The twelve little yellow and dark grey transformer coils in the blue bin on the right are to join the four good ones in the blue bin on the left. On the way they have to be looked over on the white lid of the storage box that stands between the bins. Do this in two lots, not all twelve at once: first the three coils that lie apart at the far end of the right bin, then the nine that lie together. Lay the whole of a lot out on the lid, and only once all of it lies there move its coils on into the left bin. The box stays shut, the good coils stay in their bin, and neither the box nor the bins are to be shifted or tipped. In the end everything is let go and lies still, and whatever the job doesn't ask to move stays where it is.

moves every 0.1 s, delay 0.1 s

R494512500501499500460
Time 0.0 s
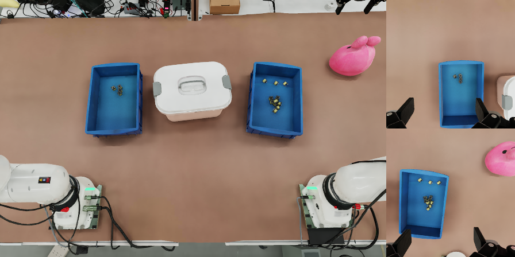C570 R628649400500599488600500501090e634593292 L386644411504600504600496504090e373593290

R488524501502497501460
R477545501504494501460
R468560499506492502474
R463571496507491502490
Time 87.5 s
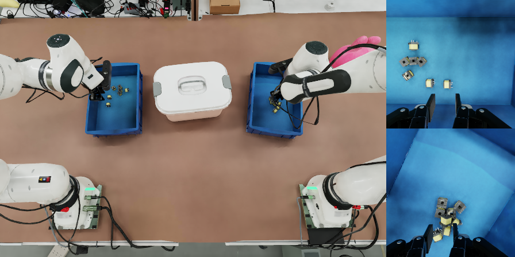C570 R598746373499600498593502536033e626595296 L394730373500600499506499400034e376592282

R502501504 L502439502
R503498504 L504452504
R503497503 L504472505
R504498502 L505486506
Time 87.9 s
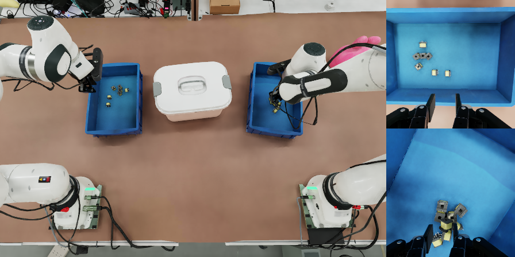C570 R597748373499600498593502536033e626596299 L393712371499600501506501400034e377590265

R504499501 L505495506
R503499500 L505499506
R503499499 L505499506
R503499499 L505499507
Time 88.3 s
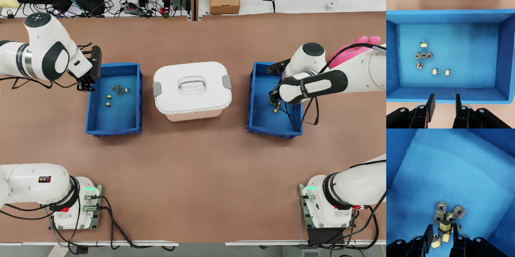C570 R598748374500600499593500536033e626596299 L393710371499600501506501400034e377591264

R503503498 L504499507
R502507498 L503500507
R501510498 L502502506
R500512498 L501503504
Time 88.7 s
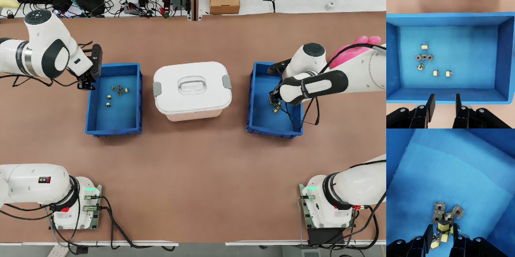C570 R598748374500600500593500536033e626596299 L394708372500600500505500400034e376590264

R500514498 L500503502
R499515499
R499513499
R499510500 L499498499
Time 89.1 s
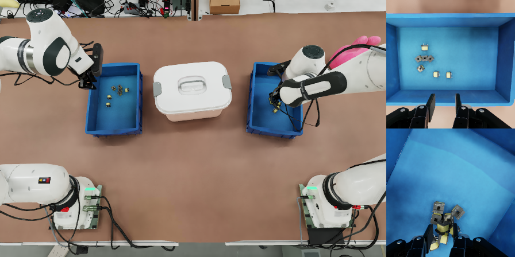C570 R598750374500600500593500536033e626597300 L395710373501600499505499400034e376590267

R499507500 L499498499
R499505500 L499498499
R499505500500500500467 L499498499
R499505500500500500467 L499498499
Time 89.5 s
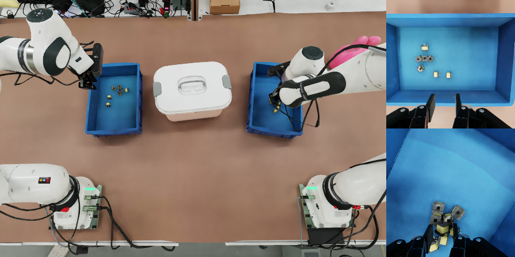C570 R599751374500600500593500536032e626597301 L395710373501600499505499400034e376590267

R499505500500500500469 L499498499
R499504500499500500485 L499498499
R499504500499500500487 L499498499
R499504500499500500487 L499498499
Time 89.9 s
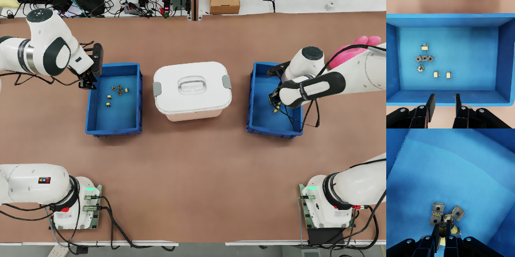C570 R598751374500600500593500536013e626598301 L395710373501600499505499400034e376590267

R499504500499500500487 L499498499
R499504500 L499499499
R499504500 L499499498
R499504500 L499500498
R499504500 L499501498
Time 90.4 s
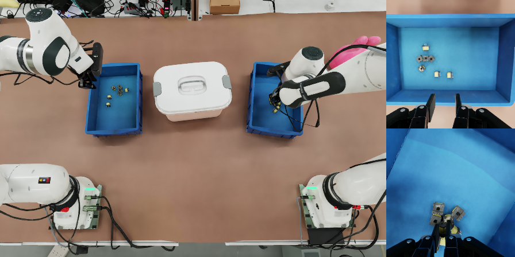C570 R598751374500600500593500536014e626598301 L395709373501600500506500400034e376590267

R499504500 L498502498
R499504500 L498502497
R499504500 L498502498
R499504500 L499502498
R499504500 L499501499
R499504500
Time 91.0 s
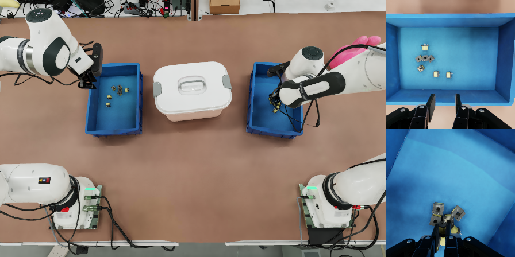C570 R598751374500600500593500536014e626597301 L395709373500600499506499400034e376590267

R499504500
R499504500
R499504500
R499504500
R499504500
R499504500
R499504500
R497492499
R495480499
R484460497499495500490
R472441495499489500490
R452426491500482500490
R438418486500477501490
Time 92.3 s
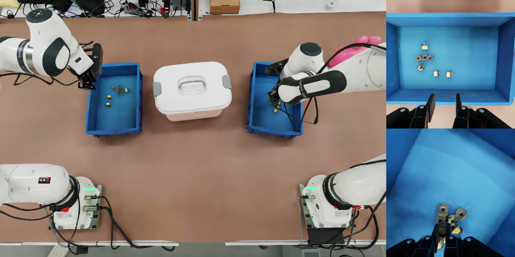C570 R595746375501600500591499540013e625596298 L394709373500600499506499400034e376590266

R428422481500475501490
R423430478499474502490
R419441477498474502490
R417448478497474502490
